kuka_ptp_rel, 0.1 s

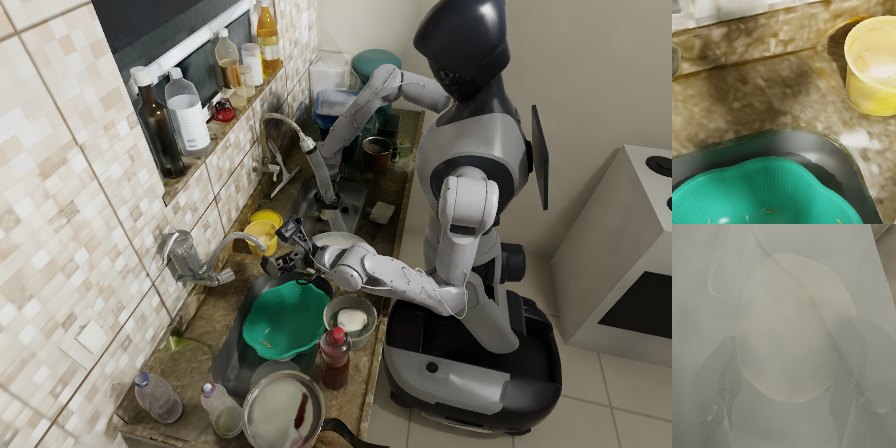R joints 17 -73 -46 -77 -17 -37 28, 437 -89 85, -4 20 -98, 98 20 0, 44. L joints 84 -83 -123 -126 51 -34 -62, 455 352 341, 93 -24 -28, -26 -96 -2, 121. Camera 136 983 1129, 17 -69 -71, -97 -25 1

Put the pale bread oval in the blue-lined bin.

R: PTP_REL {A1 1.71, A2 1.17, A3 -0.02, A4 -1.79, A5 2.23, A6 0.44, A7 1.20}
R: GRIP(37.3)
L: PTP_REL {A1 -0.39, A2 0.05, A3 1.53, A4 -0.06, A5 0.45, A6 0.52, A7 -0.98}
